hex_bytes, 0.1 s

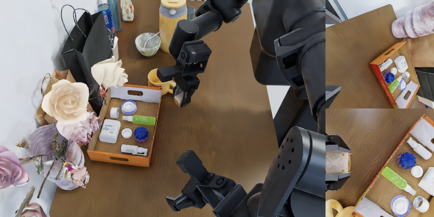R 56 836 692, -22 97 -14, -49 2 87, 38. L 35 799 338, -55 71 44, 62 0 78, 106. Camera 950, -1 79 61, 100 1 0

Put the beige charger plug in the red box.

87C88281F7F47E481FD2580080080080080080002A
